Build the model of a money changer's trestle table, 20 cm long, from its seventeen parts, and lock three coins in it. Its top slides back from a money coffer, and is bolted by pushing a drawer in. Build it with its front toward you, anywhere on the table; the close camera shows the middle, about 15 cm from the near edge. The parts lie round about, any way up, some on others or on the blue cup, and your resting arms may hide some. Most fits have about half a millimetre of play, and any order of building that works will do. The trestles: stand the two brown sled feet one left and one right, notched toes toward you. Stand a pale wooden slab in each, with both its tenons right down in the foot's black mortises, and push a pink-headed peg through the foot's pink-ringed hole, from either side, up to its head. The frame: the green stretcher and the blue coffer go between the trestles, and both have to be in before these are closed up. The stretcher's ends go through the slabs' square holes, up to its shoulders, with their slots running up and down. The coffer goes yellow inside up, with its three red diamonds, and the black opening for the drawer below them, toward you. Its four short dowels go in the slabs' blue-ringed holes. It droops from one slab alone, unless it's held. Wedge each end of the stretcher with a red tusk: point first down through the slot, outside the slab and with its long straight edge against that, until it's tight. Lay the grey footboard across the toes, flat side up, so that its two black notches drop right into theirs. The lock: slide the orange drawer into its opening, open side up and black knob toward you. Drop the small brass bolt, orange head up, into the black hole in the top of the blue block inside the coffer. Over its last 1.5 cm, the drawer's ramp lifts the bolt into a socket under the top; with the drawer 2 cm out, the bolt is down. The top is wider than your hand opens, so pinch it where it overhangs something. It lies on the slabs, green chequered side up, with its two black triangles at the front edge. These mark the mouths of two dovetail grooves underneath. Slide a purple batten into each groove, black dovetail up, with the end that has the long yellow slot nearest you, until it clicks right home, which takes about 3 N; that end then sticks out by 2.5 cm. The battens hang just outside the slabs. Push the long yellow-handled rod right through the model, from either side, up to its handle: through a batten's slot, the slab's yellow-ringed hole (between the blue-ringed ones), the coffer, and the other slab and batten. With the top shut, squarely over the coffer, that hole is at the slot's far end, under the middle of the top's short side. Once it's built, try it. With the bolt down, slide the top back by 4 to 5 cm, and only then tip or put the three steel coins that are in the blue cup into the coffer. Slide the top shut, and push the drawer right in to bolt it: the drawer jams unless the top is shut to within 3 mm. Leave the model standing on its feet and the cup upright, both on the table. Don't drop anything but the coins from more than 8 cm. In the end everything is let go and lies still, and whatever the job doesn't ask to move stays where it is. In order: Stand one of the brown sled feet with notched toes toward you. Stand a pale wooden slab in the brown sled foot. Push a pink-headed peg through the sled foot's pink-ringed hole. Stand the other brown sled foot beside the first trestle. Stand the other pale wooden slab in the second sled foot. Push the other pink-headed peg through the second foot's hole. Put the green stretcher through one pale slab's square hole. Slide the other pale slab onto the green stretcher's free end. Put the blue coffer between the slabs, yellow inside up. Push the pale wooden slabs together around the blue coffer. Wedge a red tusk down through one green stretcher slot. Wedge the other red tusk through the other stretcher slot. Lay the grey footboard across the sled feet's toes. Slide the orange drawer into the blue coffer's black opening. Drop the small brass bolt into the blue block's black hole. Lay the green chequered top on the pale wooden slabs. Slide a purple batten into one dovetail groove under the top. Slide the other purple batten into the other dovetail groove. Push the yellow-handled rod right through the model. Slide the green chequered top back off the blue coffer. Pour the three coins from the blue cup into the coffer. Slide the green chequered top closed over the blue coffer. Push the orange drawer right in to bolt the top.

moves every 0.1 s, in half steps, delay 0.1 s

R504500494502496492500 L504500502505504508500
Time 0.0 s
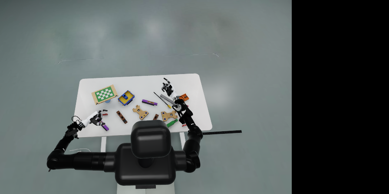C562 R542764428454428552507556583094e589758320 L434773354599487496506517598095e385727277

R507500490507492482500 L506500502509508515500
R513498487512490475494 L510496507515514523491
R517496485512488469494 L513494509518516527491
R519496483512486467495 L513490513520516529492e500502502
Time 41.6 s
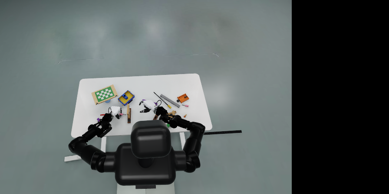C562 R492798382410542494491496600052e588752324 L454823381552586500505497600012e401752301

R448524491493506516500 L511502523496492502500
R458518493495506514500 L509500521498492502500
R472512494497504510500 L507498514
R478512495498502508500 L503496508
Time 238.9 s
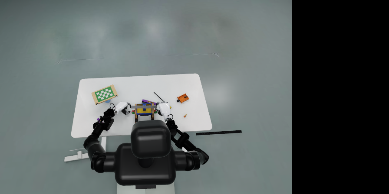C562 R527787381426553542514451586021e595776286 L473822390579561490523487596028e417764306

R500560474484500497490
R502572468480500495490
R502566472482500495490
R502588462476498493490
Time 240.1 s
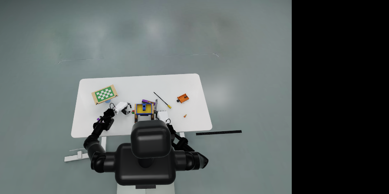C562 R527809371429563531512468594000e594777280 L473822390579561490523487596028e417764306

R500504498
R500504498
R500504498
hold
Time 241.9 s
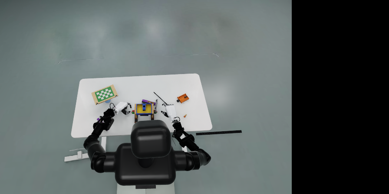C562 R540806388423545545514444582048e598774286 L473822390579561490523487596028e417764306

R479502515506498504494
R479502511504496504500
R483500509504496502500
R485498509
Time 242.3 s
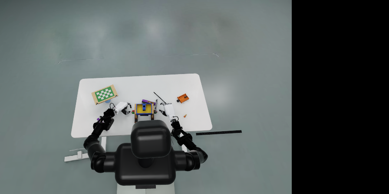C562 R537807390421542544514442580042e594776288 L473822390579561490523487596028e417764306

R486500507504498502500
R486500507
R488502507502498502500
R494498506
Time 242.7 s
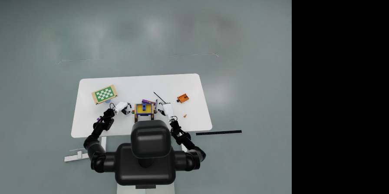C562 R534807391420540544514440579042e592777290 L473822390579561490523487596028e417764306

hold
hold
hold
R492500507502500500500
R485502511
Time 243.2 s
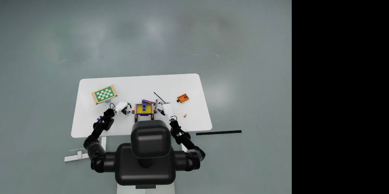C562 R534807392420540544514440579042e591777291 L473822390579561490523487596028e417764306

R481500511504500500500
R485502509
R488506507
R488504507
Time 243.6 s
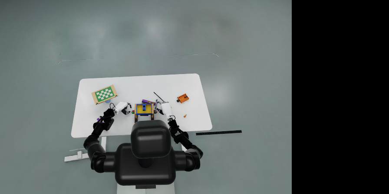C562 R531808394420539545514439578042e588778293 L473822390579561490523487596028e417764306

R486504507
R490502505
R494502502500500500461
R498500500500500500461
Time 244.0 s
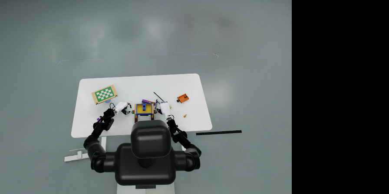C562 R529808395420539545514439578022e587778294 L473822390579561490523487596028e417764306

R500500500500500500483
R500500500500500500483
R500500500500500500483
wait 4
Re517484519
Re532468540
Re533458552
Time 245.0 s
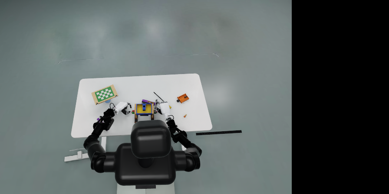C562 R528808395419538545515439578022e588776297 L473822390579561490523487596028e417764306

Re522470537
hold
hold
hold
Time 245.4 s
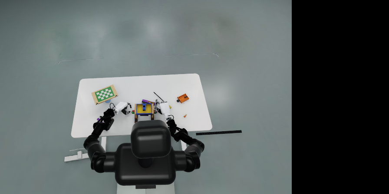C562 R528808395419539545514439578022e592772302 L473822390579561490523487596028e416764306

hold
R512488505 L495484488492504502506
R520474507 L489466477482508501506
R523448509504496500490 L478454469474512502509
R523430509508494498490e529490480 L472454460470514504508
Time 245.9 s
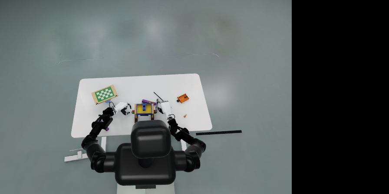C562 R531804396419539544513439578022e595770302 L472818384578559477528500596032e413761307

R506424504514490497490e521498477 L472460464472514504511
R490430495516486497490 L474470470474512502509
R484438493516484495490 L480478475478510503506
R475440490516480493490 L480480473478510503508
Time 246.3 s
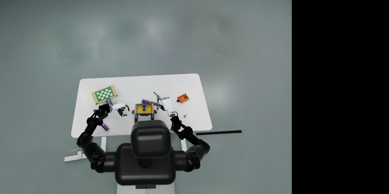C562 R531790396416537540504430572022e599768300 L467811377574554459537519591040e408754309

R461444484519476491490e502500498 L480480467474512502508
R463452484516480493490e496506494 L482484475478510503505
R461460480512482495490 L482486475478510503500
R452460471514476493490 L480490467474512502500
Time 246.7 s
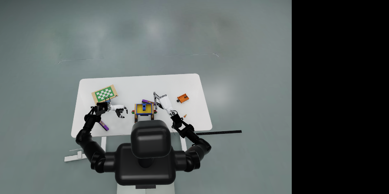C562 R523780392413538532490423563022e600766301 L464808369569546443544536582045e408749313

R461466478512480493490 L483492477480508503500e500466526
R460472473513478491490 L489498485484506501500e504468526
R450472465517472489490e493498510 L485498489486506501500
R462478474512480493490e492504505 L491500491490504501500
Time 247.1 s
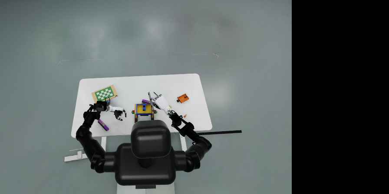C562 R514774386411541520473418551022e600765303 L460808364564537433548548573045e409745317

R462482474510480493490
R450484459515472489490
R464486470512480493490 Le501484510
R466492470511480491490 Le499480510
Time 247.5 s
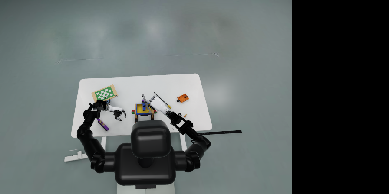C562 R507771380412545511462417540022e599764306 L461809362564535431549550571045e410744318

R453494455515472487490 L495494510
R468494470511482491490 L498496506
R472500470511482491490
R461508455513472485490
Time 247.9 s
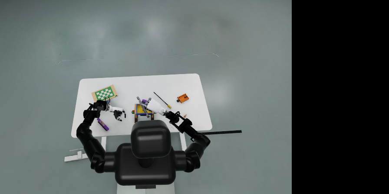C562 R500771373415552501450418527022e598762310 L460808363564536432549550572045e409741319

R457512449515468481490
R461516452515468481490 Le502486508
R467522454515468481490 Le502484508
R469526454515470481490 L500494508
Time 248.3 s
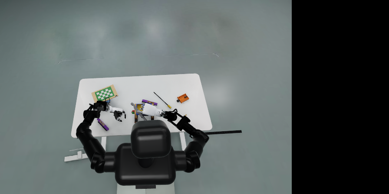C562 R492775363424564488435424505022e595759315 L460809363564536432549550572045e409740320

R473530456515470479490 L500496504
R477534458515470479490e483460543
R480538465515472479490e481452545
R488542469516472475490
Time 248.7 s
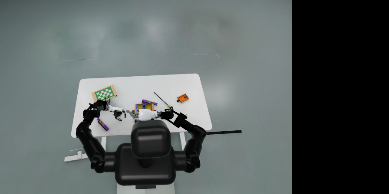C562 R488783354438577481425436483022e591754321 L460808363564536432549549572045e409739320

R490544471516472475490
R490546473515472477490 Le503488508
R491528485509484487490e476466529 Le503488508
R491524491507488488490e476460529 L500494506
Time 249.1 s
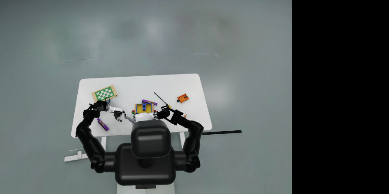C562 R486791349454586479421449464022e586749327 L460809363564536432549550572045e409739321

R496532494511486485490 L502498504
R493530492509486485490
R492522494505490488490
R492516496504492492490e475472518
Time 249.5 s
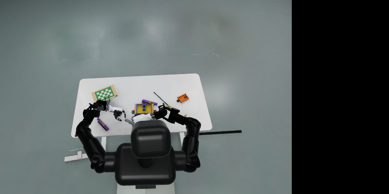C562 R485797348465592481420460455022e581744331 L460808363564536432549549572045e410738321

R492516498504494494490e475468518
R494514500504494494490
R492510500502496496490
R492510498502496496490 Le504490506
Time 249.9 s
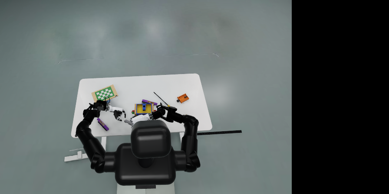C562 R484800348469593482420464452022e577740333 L460808363564536432549549572045e410738321

R494510498502496496490e481486509 Le504488506
R494512498502496496490e481486509 L500494504
R494508500 L500496502
R496504498
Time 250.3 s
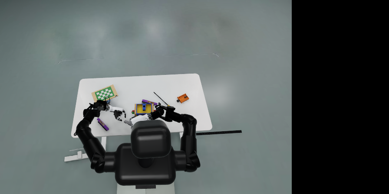C562 R483802348471594483420466450022e575739334 L460808364564536432549549572045e410736322

hold
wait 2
L500502496
L504504494
L509506491502500498500
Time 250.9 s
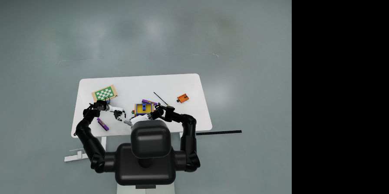C562 R483802348471594483421466450022e575740334 L461809363564536432549549572045e409736321

L511506489
L511506485
L511506487500498498500
L507504490
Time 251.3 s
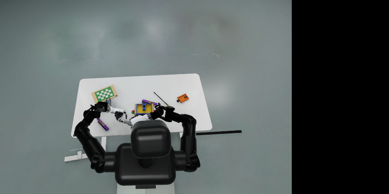C562 R483802347471594482421466450022e574740334 L463810361564537433549548573045e408737320

L502504492
L506504492502500498500
L508504493
L504502494
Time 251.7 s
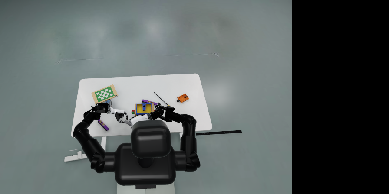C562 R483802347471594482421466450022e574740334 L464810359565537433549547573045e407737319

L504502494
L506502494502498498500
L504502496502498498460
L500502498500500500460
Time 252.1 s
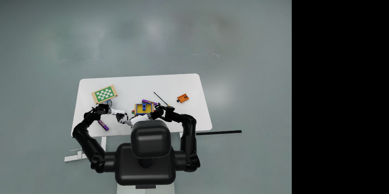C562 R483802347471594482421466450022e574740334 L465811358565537434549546574028e406737318

L500500500500500500475
L500500500500500500484
L500500500500500500484
L500500500500500500484
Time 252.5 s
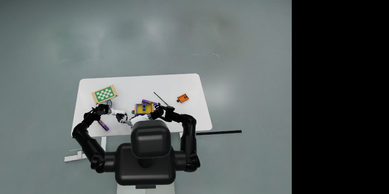C562 R483802348471594483421466450022e574740334 L465811358565537434549546574020e406738318

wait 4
R500500500500500498538
R500500500500500498538
R500500500500500500526
R500500500500500500506
hold
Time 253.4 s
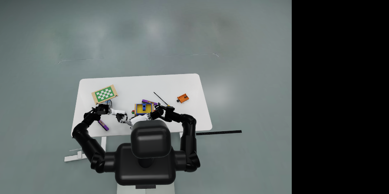C562 R483802347471594483421467449048e575739334 L465811358565537434549546574020e405737317

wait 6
R504492500 L503502476506494500490
R508482502 L509502454512488503490
R527476510498510498500 L506506432516484503490
R543472517498518496500 L507506426520482505490
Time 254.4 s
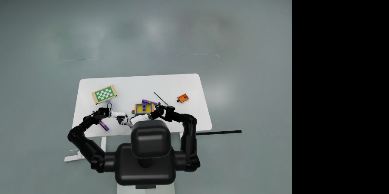C562 R485800348472594482419467452048e577737334 L468811352569543442543539581020e399736310

R539478514498516498500e538460496 L504504436514486503490
R545478515498520496500e545456493 L507502444512486503490
R563480518497526492500 L509506448520482505490
R555482517498522496500 L511504451514486503490
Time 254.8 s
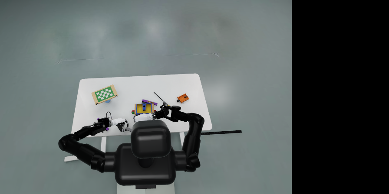C562 R495795351473595484411469466048e587730332 L470812342573553458532528591020e392734299

R555484515496522496500 L510506461512486503490
R563482516494528494500 L514506473520482503490
R553484515498522494500 L514506471514486501490
R553484515498522494500 L513506483512486503490
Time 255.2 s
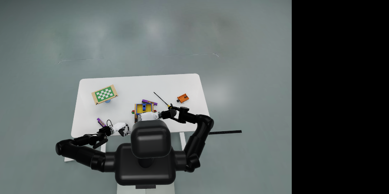C562 R505792353474596486406472481048e597725327 L473813336576559472522518596020e390735294

R563482518496528494500 L514506501520482505490
R553486515496524496500 L518502497514488501490
R553486515496524496500 L521504509512488499490
R563484516496528494500 L518506531520482503490
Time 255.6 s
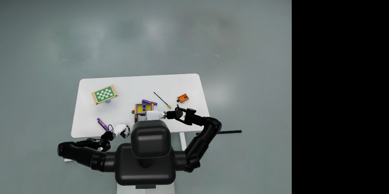C562 R516789356475596487403475499048e605720321 L474814338576564488511506599020e391741292

R553486515496522494500 L519506523516486501490
R553488515496522494500 L522506533514486499490e523552489
R563488516496528494500 L519506557520482503490e531566488
R553490513498524496500 L518510535512486501490
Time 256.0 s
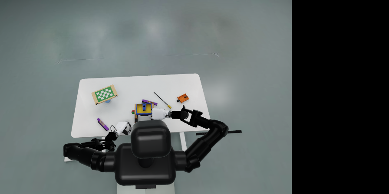C562 R528787359478597489404480517048e611716314 L477815348574567508498491600020e396750292

R547490513496522496500 L520510537510490501490
R553490513496524494500 L516504561516486503490
R553490515498524494500 L518500565518486501490e550572463
R559492516496526494500 L518520535506488498490
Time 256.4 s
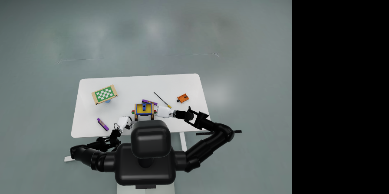C562 R538785362480597490407484533048e615713308 L479815360572566522490479597020e403761290

R569492518494530494500 L516516537508490500490
R551494515496522496500 L512500535508492500490e537536484
R551496513498522496500 L511502511e526528476
R563496516496528494500 L508508493
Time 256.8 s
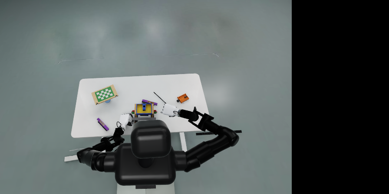C562 R549784365481598490414489549048e618711302 L481816366570566529484475596020e409768287

R551496513496524494500 L504504496
R551496515498522494500 L500500500
R561496516496528494500 Le516518469
R551496513496524496500 Le520522461
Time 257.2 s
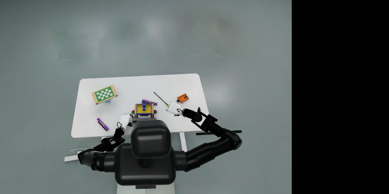C562 R560784367484598490424495565048e620710298 L480815367570566529485474595020e411770284

R543496513498518496500 L507510488
R543498513498518496500 L506504494
R543498513498518496500 Le515512479
R535500510498516496500 Le520514473
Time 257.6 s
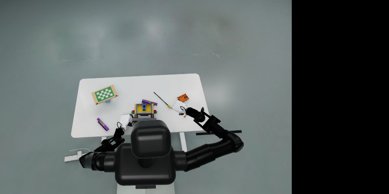C562 R568783369486598489432498574048e620709295 L481816367570566529485475595020e413772280

R524500507498510498500 L506506492
R520498507500508498500 L504504496
R520498505500508498500
R518498505500508498500 Le515510481
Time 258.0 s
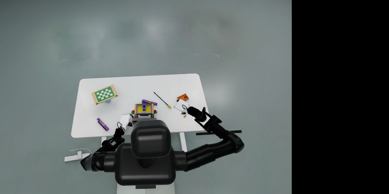C562 R572783371487599490437500578048e621709294 L481817366570566528484476596020e416774277

R516500505500508498500 Le517510477
R516500505500506500500 L506504492
R514500505498506500500 L502502496
R516500503498506498500
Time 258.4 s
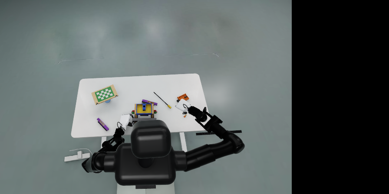C562 R575784371487599489441501581048e621709294 L481817366570566528484476596020e417775275

R510498503
R506498502 Le511506489
R504498502 Le511506489
R504498502 L506502496
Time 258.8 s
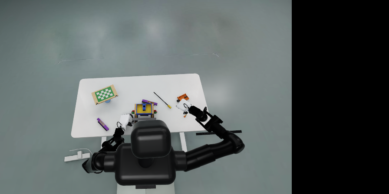C562 R576783371487599489441501581048e621709294 L481817366570566528484475596020e418775274

R504500502 L504500498
R504500502
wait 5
L500506500502502500490
L500510500504502498490
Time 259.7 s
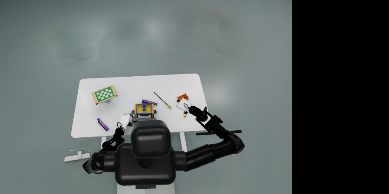C562 R576783372487599489442501581048e621709294 L482817366570565528485475596020e419776273

L498512500504500498490
L498512500504498500490
L498512500504500498490
L500510500
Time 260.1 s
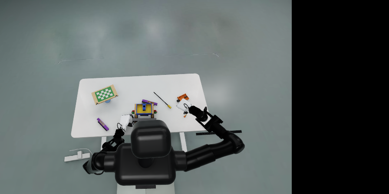C562 R576783372487599489442501581048e621709294 L482819366571563530485472595020e419776273

L498508500
hold
hold
hold
